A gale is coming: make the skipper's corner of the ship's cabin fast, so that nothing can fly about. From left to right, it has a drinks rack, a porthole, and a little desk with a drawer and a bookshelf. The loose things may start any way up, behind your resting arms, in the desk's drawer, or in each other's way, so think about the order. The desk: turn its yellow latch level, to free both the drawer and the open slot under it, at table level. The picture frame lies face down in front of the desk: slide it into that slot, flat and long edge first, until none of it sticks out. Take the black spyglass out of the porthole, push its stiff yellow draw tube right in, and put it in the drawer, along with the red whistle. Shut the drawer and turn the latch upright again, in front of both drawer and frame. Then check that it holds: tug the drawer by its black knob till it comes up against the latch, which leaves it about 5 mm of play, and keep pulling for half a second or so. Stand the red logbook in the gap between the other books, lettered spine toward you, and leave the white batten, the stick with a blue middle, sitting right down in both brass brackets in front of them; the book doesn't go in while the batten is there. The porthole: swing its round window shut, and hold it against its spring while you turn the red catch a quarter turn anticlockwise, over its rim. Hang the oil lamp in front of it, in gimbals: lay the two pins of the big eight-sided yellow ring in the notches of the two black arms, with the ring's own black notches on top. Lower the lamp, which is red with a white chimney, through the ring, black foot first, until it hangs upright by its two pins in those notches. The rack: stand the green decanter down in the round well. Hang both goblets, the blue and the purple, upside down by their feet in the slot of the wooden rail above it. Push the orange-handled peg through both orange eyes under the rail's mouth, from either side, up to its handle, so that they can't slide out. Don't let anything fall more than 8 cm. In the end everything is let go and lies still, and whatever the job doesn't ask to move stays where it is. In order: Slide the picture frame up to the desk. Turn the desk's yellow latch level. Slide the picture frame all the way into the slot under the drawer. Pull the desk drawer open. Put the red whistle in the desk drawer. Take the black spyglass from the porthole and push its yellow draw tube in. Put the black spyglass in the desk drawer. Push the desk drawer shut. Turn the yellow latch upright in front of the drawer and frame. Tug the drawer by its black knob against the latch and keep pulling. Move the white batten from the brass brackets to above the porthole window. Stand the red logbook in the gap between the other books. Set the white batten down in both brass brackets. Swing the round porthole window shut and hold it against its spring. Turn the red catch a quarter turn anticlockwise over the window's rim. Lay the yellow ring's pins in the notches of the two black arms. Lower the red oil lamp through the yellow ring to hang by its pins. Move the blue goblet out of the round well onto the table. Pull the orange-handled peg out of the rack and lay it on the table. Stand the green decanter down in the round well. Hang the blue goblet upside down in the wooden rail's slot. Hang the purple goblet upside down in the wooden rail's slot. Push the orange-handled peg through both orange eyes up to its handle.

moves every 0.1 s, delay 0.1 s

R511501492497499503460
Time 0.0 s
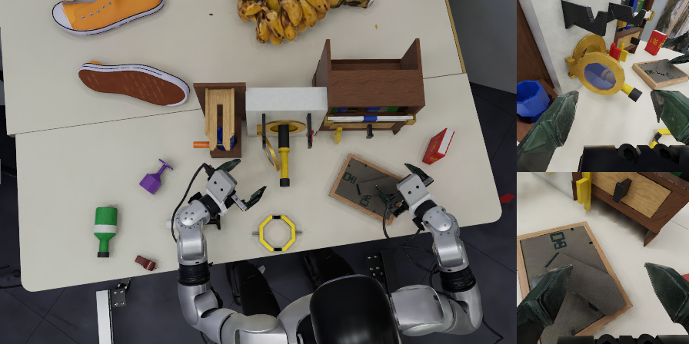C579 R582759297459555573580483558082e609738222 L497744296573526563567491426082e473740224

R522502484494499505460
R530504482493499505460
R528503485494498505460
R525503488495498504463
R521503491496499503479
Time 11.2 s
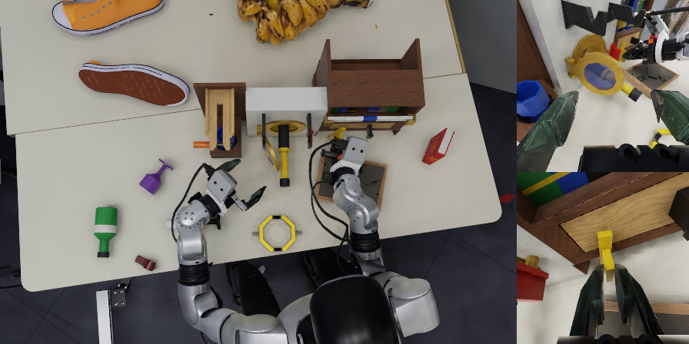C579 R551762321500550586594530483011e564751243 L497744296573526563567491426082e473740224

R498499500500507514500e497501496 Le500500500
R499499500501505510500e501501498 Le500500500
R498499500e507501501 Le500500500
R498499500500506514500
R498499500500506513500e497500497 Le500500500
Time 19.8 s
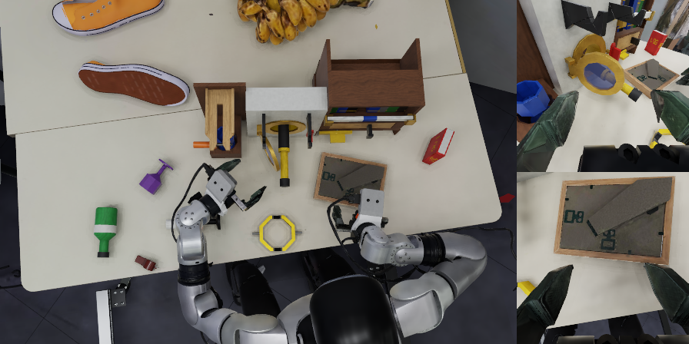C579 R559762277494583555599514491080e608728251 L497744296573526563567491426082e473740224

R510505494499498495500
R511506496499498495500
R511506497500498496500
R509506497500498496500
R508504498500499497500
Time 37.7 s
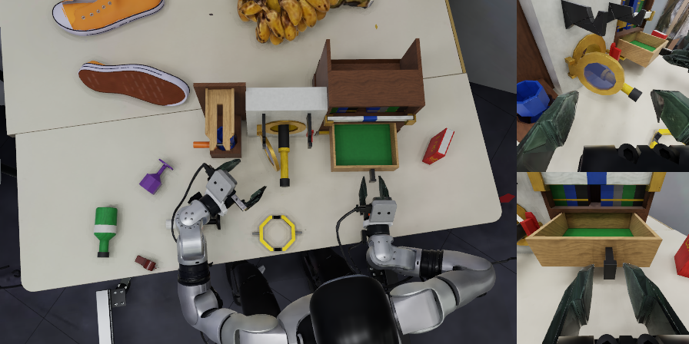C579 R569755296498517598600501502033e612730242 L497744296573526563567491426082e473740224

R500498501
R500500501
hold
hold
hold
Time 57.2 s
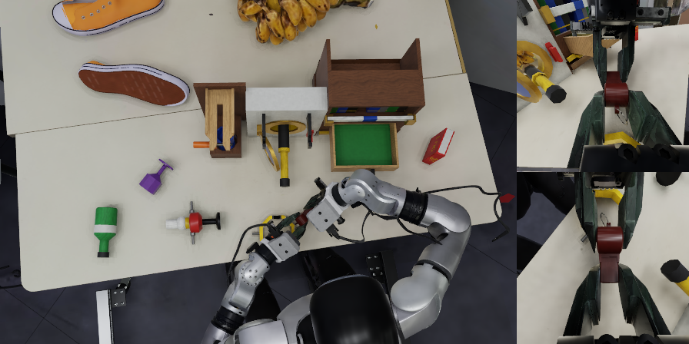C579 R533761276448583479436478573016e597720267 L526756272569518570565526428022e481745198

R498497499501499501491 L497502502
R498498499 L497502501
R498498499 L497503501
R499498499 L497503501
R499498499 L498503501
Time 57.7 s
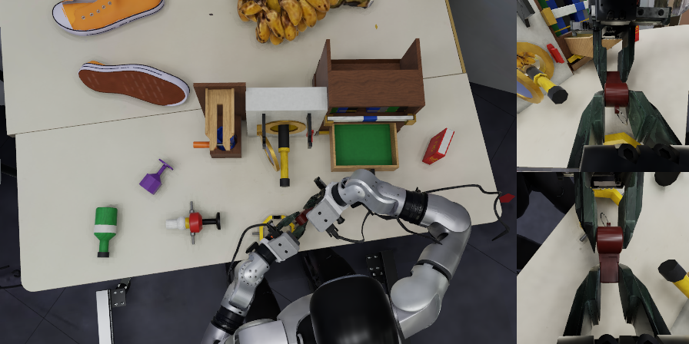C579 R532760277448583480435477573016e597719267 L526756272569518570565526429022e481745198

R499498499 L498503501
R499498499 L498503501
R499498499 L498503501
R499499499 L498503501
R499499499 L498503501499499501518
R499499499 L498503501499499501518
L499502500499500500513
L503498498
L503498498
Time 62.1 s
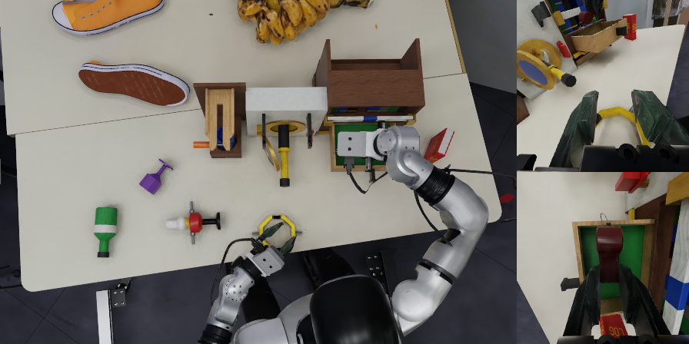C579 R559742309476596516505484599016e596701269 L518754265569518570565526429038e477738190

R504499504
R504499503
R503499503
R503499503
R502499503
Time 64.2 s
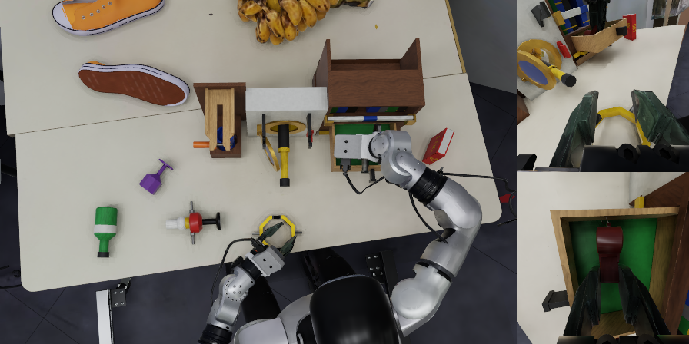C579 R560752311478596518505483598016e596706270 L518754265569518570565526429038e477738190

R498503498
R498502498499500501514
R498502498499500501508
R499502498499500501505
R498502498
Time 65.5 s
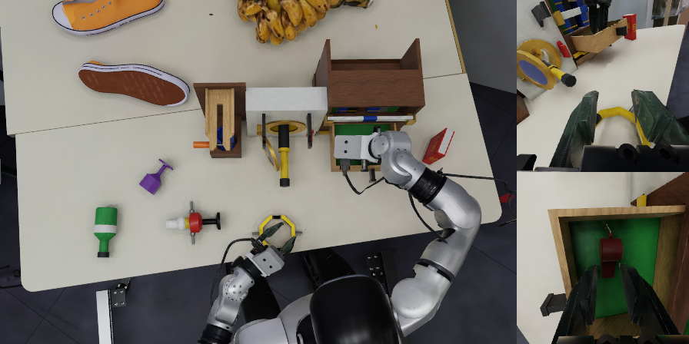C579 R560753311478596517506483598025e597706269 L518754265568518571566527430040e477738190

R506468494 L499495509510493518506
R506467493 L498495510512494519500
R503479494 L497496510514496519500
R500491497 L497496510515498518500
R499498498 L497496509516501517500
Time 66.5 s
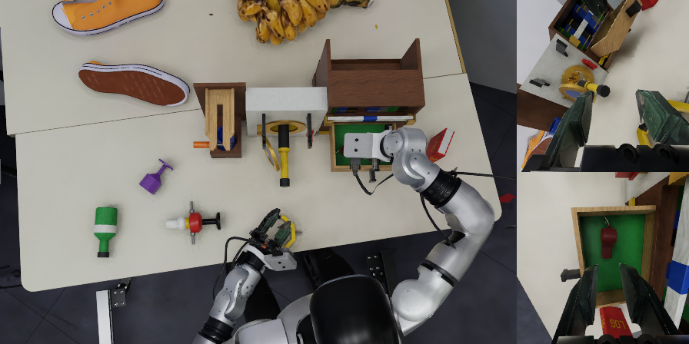C579 R563741309478596517505483598025e599700268 L516750272557515581543579456048e475739194

L495501508516511512500
L494501508516512511500
L493502508516513511500
L493503508516514511500
L492504508514515510500
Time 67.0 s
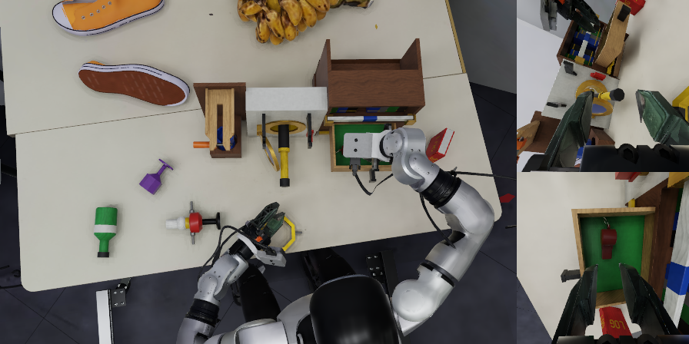C579 R562741308477596517505483598025e599700268 L514750275569506572521594473048e470738203

Re500495499 L492505507512515510500
Re500494499 L491506508511516510500
L491506509511516511500
R502503499 L489508510509517511500
L489509510507517511500
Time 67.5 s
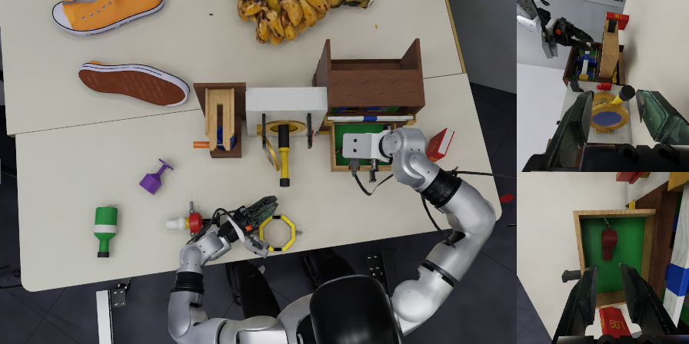C579 R562741308477596517505483599025e599699267 L511750280585504553501600491048e468735218

L488510511505516513500
L488511511503514513500
L489510509502510510500
L492509508500506508500
L495507508500503507500
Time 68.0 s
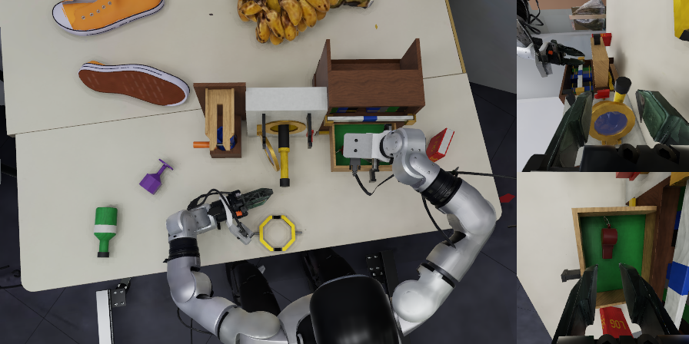C579 R563742308478596517505484598025e599699267 L508753284593515533484599502048e470730234

L497504510501503506500
L497503511501503506500
L497503512501502506500
L497503512501502506500
L497501509502501504500
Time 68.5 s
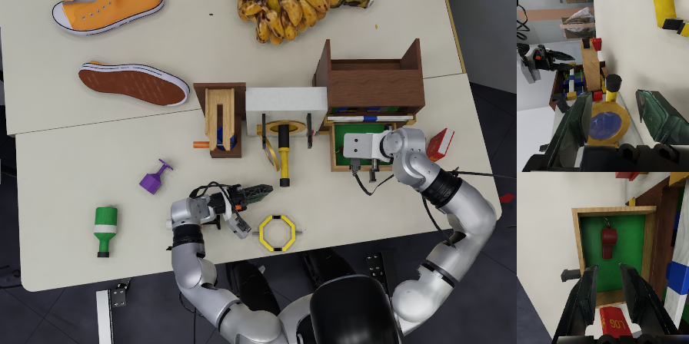C579 R563741308478596517505483598025e599699267 L508755287594523526476597502048e472727241

L496499507502500503500
L497497505
L497496505
L498495506
L498495506
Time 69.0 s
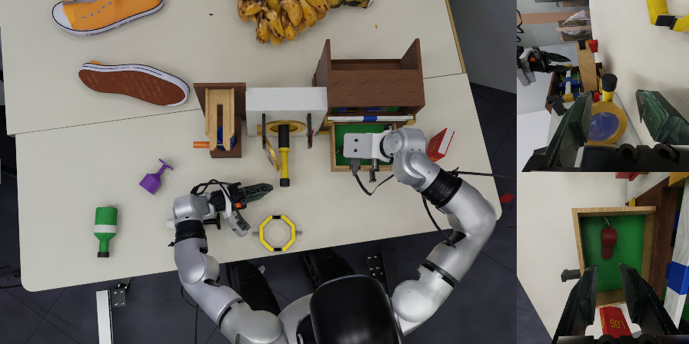C579 R563741308478596517505483598025e599699267 L508756288593525525473596503048e474726243

L498496505
L499498502
hold
hold
L509501504
L516503506499500500500
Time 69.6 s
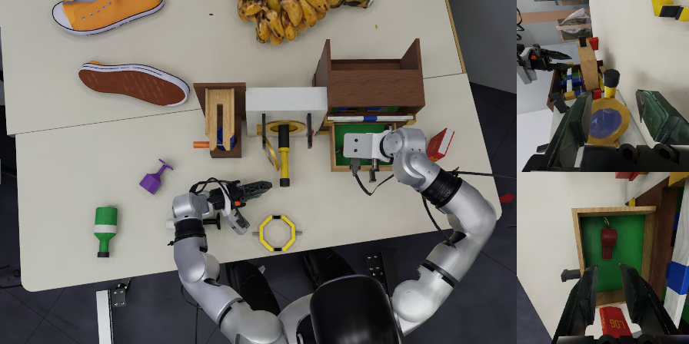C579 R563741308478596517505483598025e599699267 L507756289593526526472596504048e474726244

L518502507
L515502506
L513501505
L511501504
L510501503
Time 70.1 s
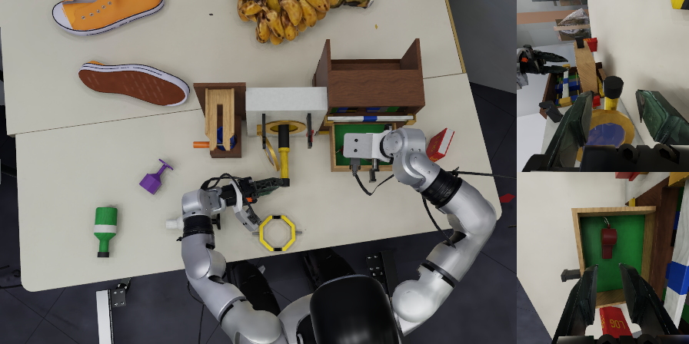C579 R563741308478596517505483598025e599699267 L514757291593527525472596503048e477727245

L507501502
L507501502
L508501502
L509501502
L507500502
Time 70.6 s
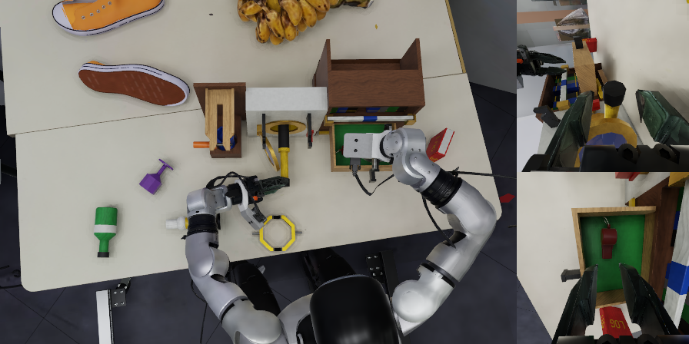C579 R563741308478596517505483598025e599699267 L517758292593527525472596503048e478728246

L505500501
L503500500
L502499500500500499460
L501499500500500499460
L502499499500500499474
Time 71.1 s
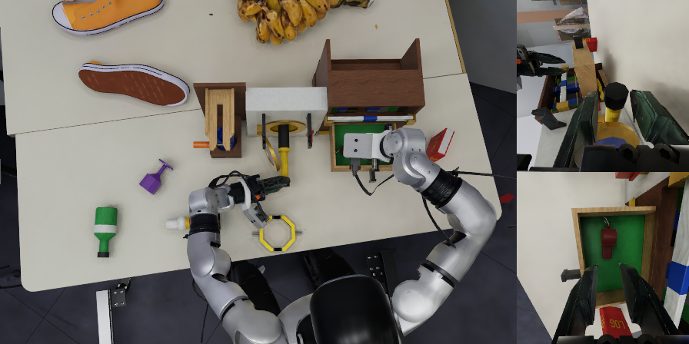C579 R563741308478596517505483598025e599699267 L518758293593526526472596503029e479729246

L501500499500500499485
L501500500500500499485
L500499500500500500485
hold
hold
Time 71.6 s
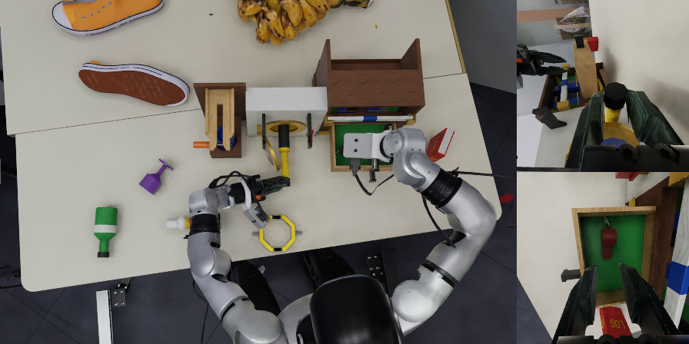C579 R563741308478596517505483598025e599699267 L518758293593526526473596503024e479729246

hold
hold
L500499490
L500499480
L501498472
L503497471
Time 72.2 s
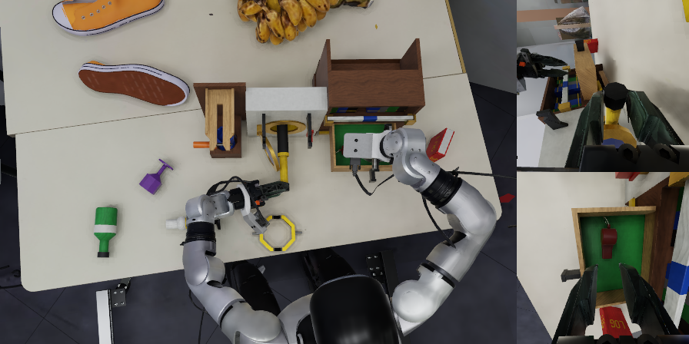C579 R563741308478596517505483598025e599699267 L518758288593525527473596503024e475731240

L502497471
L502497471
L500483475502505497490
L496470480504510495490
L497462488506510492490
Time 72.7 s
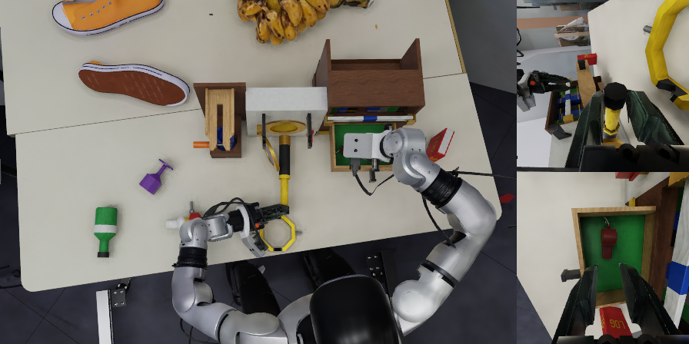C579 R563741308478596517505483598025e599699267 L518757275594527522472596503024e469734229

L496460491506509491490
L494461491506508490490
L493455493508508488490
L496469496506505492490
L495470496505502490490e493486498
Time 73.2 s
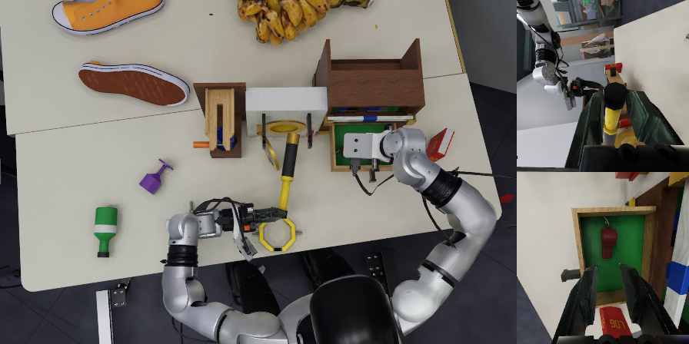C579 R563741308478596517505483598025e599699267 L515740272599512511486598514024e466728230

L494464496505500487490e491486494
L494459497506499484490
L495458498504496481490
L492458499501492479490
L492460501497489479490
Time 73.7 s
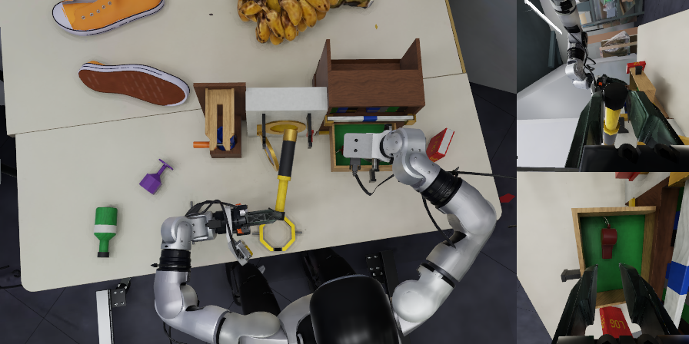C579 R563741308478596517505483598025e599699267 L512728270599494513504598519024e463724227

L493463503495487480490
L493469504491487481490
L493473505489487482490
L494478506486488484490
L495482506484488486490
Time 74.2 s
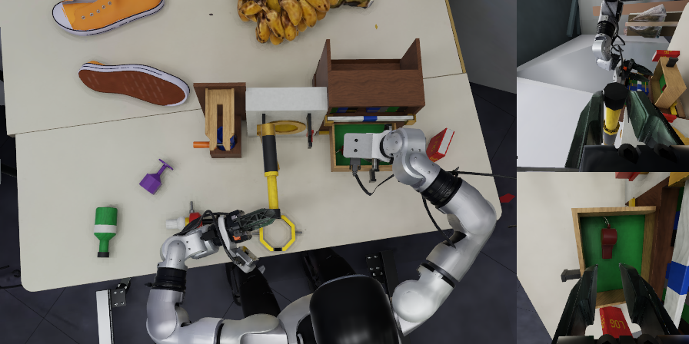C579 R563741308478596517505483598025e599699267 L509717269590472533526596509024e461721217

L495485506482490488490
L495488506481491488490
L496491506480492489490
L496494506479493489490
L496495505479494490490
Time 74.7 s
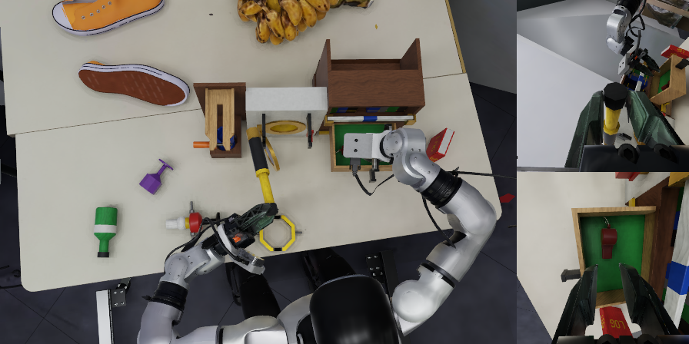C579 R563741308478596517505483598025e599699267 L508713271579472554541590487024e459712211

L496497505479495490490
L496499506478496491490
L497500506478497490490
L497501506478498491490
L497501505478499491490
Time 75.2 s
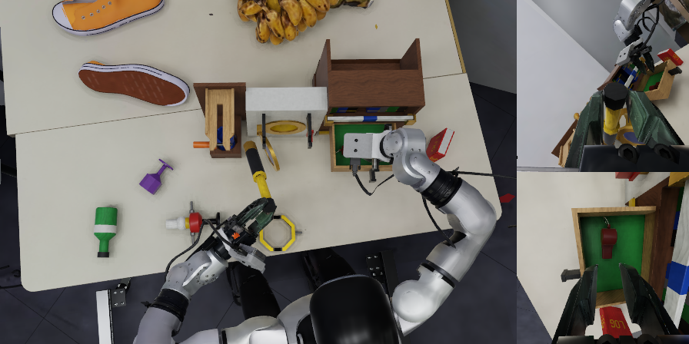C579 R563741308478596517505483598025e599699267 L507712274573482566553576463024e459703209

L497502506478500491490
L497503506478500490490
L497503506479501490490
L497504506479502491490
L497504507479503491490
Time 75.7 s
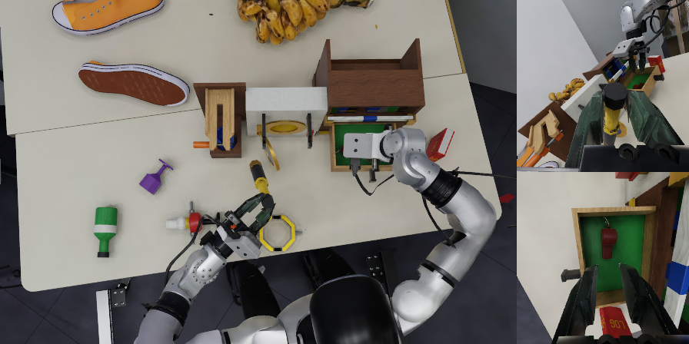C579 R563741308478596517505483598025e599699267 L505713276571495570562552440024e460697209

L497505507479503490490
L497505507480504490490
L497505507480504489490
R494498488498501508526 L496506509481504489490
R488497476496501516526 L495507510481504489490
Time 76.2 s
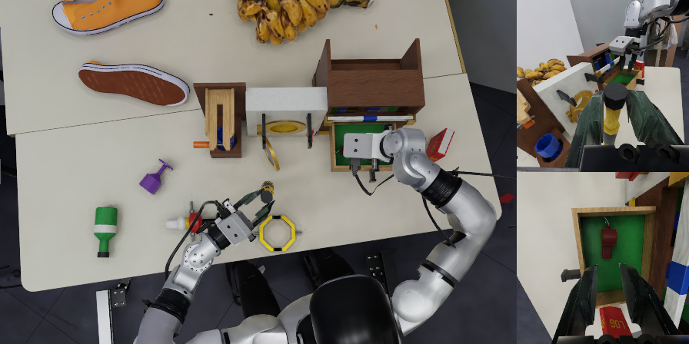C579 R563741308477596518506483598030e600699267 L505716279576505565563519425024e460699210

R480498467495502521515 L495508510482505489490
R474498465495502523500 L494509510482505489490
R472501467496503524500 L495510511482505488490
R472502469496504524500 L494511511482504487490
R470504473498505524500e514507483 L493514512483504486490
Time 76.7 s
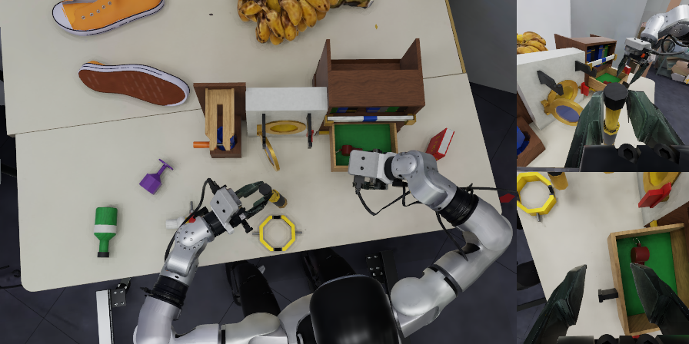C579 R556743295451586513516494599050e607703260 L504720284583507556556485419024e459706215

R469505476499506524500e512506483 L492515513483504486490
R469509479499507524500 L492515515484503485490
R470511480499508524500 L491516515485502484490
R472511484501509523500 L491519517486501483490
R473512486502509523500 L490520519487500483490
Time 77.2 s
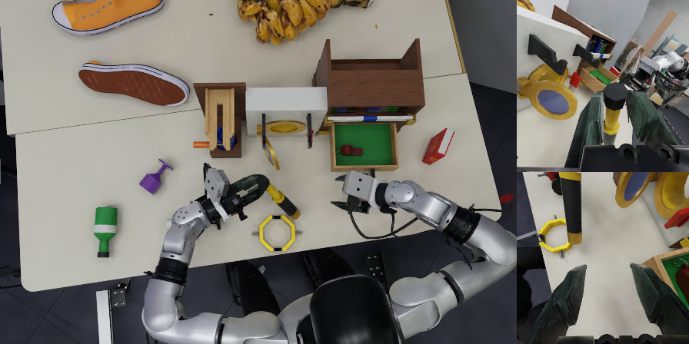C579 R545749286427566518528504596050e613708253 L503729290587500550543452424024e460716223

R477510489503509521500 L489520521489497485490e513527517
R483510492503507516500 L488519519491495489490e512524512
R487507493503505512500 L489515517494494492490
R490506494502504509500 L489510513497495496490
R492508495501504507500 L493504507499497497490
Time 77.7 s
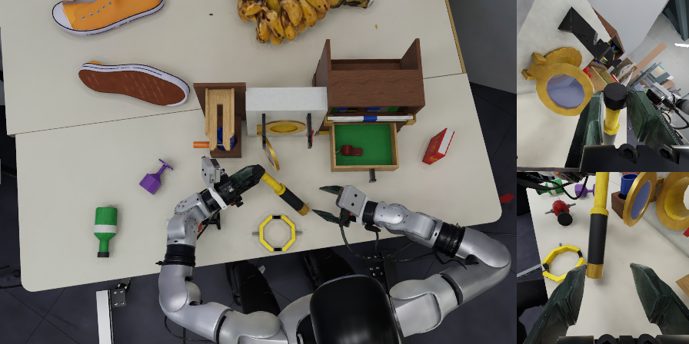C579 R537754282415544530537509592050e614718249 L501739297584491554535432435024e465726230

R492509496500503507500 L496499503
R493509496500503506500 L499496501
R494508496500502505500 L500496501
R494507495500502504500 L499496501
R494508495500502504500 L499496501
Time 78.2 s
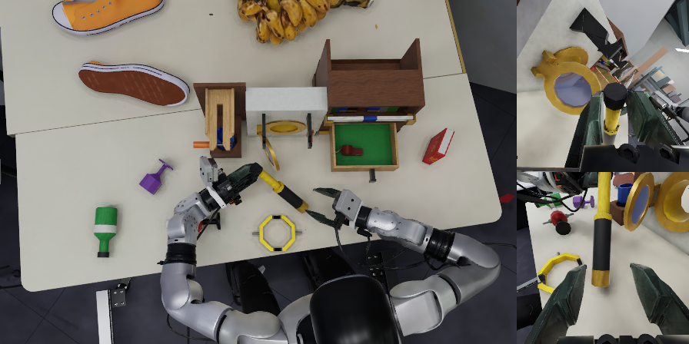C579 R533756282413535535541511591050e612725247 L500741298582491556535431437024e466727230

R494508494499502504500 L499496500
R496506495499501503500 L500497500
R498504495 Le502505499
R500504494 Le502505499
R500503494
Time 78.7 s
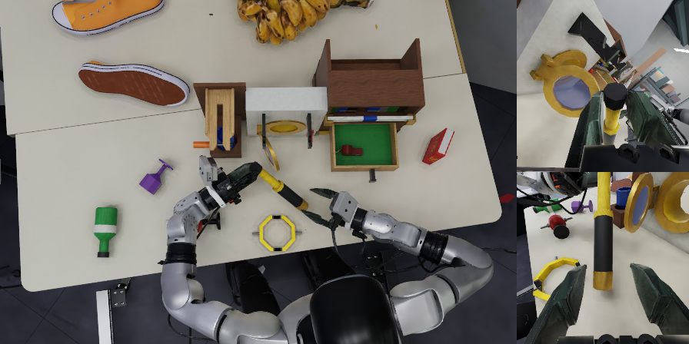C579 R531757282413531538543511590050e611729246 L500739298582489556535431436024e466727231

R499503494
R499501495
R499501496
R499500497
hold
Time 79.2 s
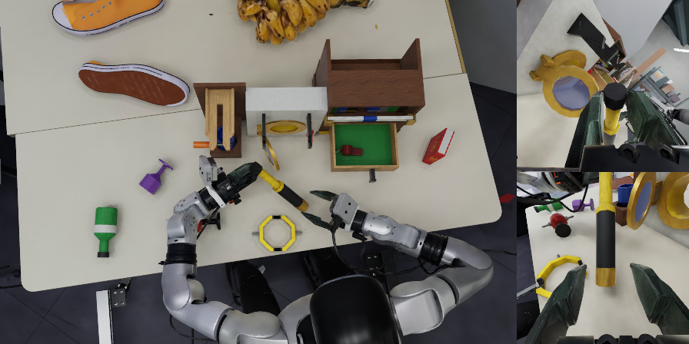C579 R531758281413531537543513589050e611729246 L500739298582490556535432436024e467728230

hold
hold
hold
R491500503498500499500
R485500505497500499500
R485501505496500498500
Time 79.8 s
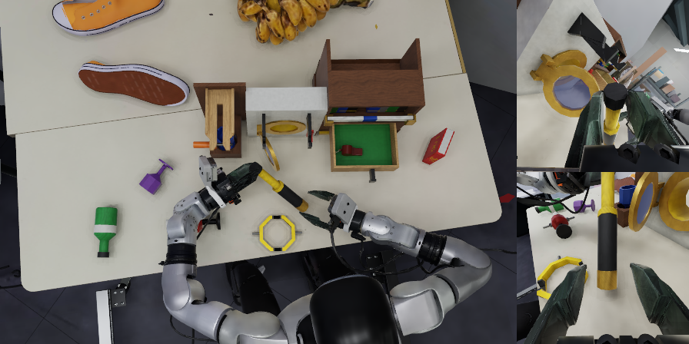C579 R529757281412531537542513590050e610730246 L499740298582490556535431436024e467728230

R490505505497500498500
R492507506
R492506506
R493505506
R494505506
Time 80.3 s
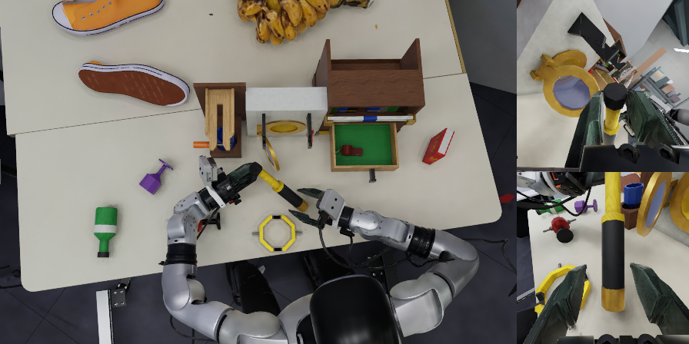C579 R524758282412532535541516590050e606733250 L500740298582490556535431436024e467728230

R494505506
R494504506
R496503506
R498502505
R500501504
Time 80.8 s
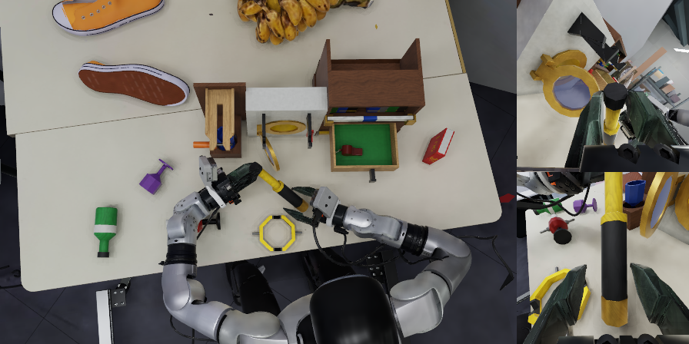C579 R521760283412533535541516590050e603735252 L500740298582490556535431436024e467728230

R500500503501501499460
R500500503501501499460
R500500502501501499473
R498499500500499500483
R499499500500499500483
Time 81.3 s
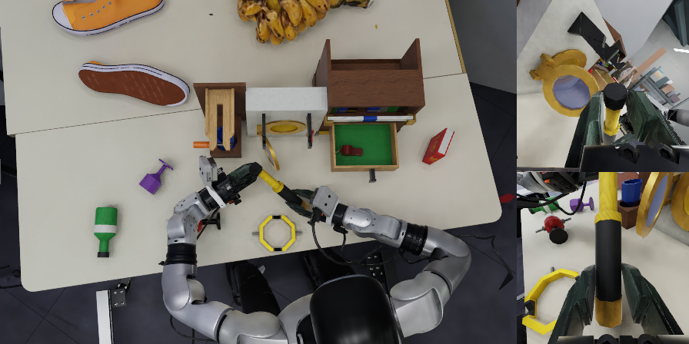C579 R521760284413534536543515589028e603735252 L500740298582490556535431436024e467728230

R499499499500499500483
hold
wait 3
L506506497
L512511493
L517514491
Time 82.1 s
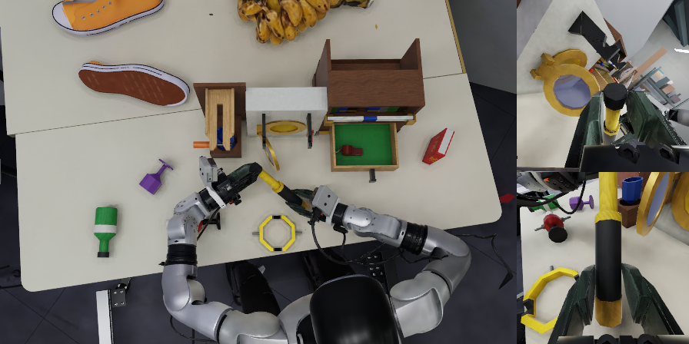C579 R522761284413535536543515589028e603735252 L500741298582490556535431436024e467729230

R498496501 L520515490
R498497501 L520515490
R498497500 L518514490
R499498500 L515511492
R499498500 L513509493
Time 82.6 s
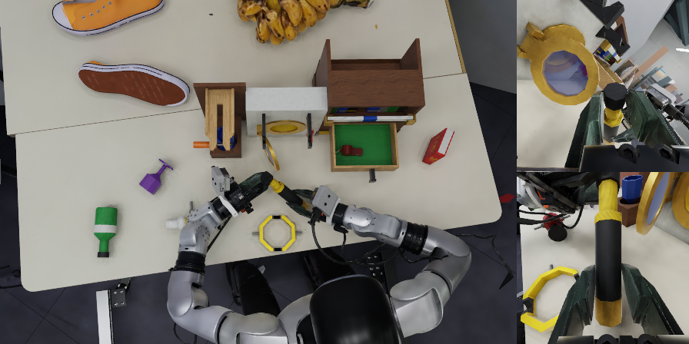C579 R522761284413535536543514589028e603734252 L506747294582490557536432436024e468733226

L512508493
L512508494
L510506495
L510506495
L510507494
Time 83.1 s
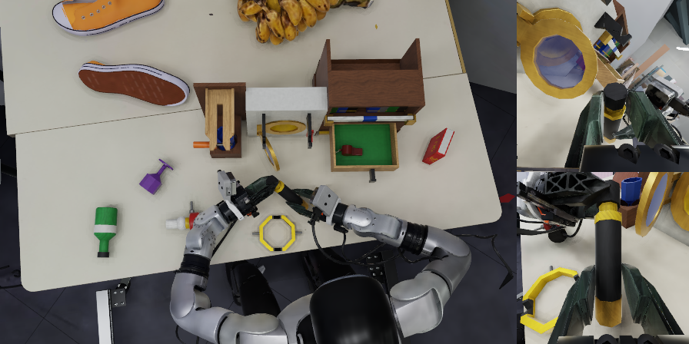C579 R522761285413534536543514589028e603734252 L509749293582490557536432436024e469735225

L511507494
L510506495
L508505496
L507504496
L507503496
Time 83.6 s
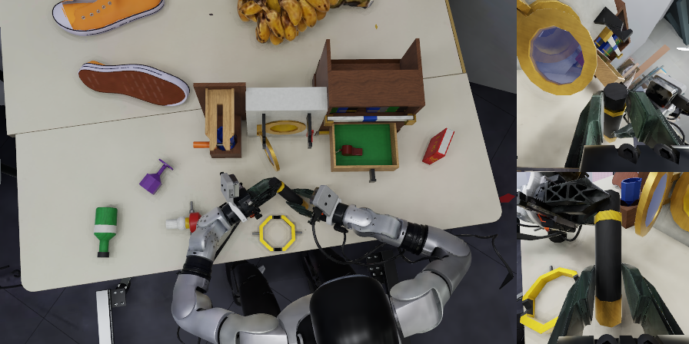C579 R522761285413534536543514589028e603734252 L510750292581489557536432436024e469736224

L507503496
L506503496
L506503496
L507503496
L506503496
L506503496
L507503496
L506503496499502500518
L506503496499502500518
L505503497499502500513
R504504505500503498490 L500503499
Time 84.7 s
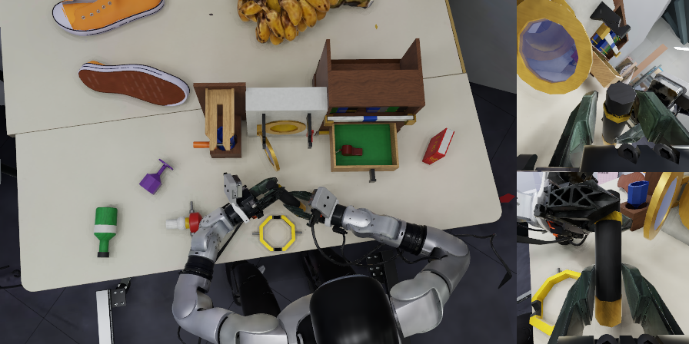C579 R520759283411532534540516590028e603735252 L512750291582489556534432435040e470736224

R504504505500502498490 L499503499
R504504503 L499502500
R503503502 L498502500
R502502501 L487501497500498501500
R501501501 L476500493
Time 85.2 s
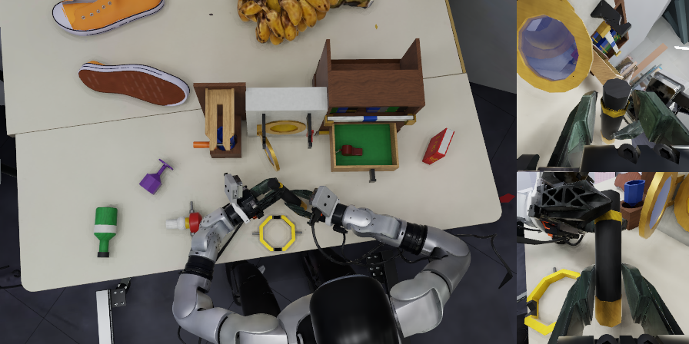C579 R521760284412533535542515590028e603735252 L512751291583490555535432436040e469736224

L470500488
L469498485
L475491491503495505500
L480482498505491512500
R512492501497497496490 L482479498506489515500
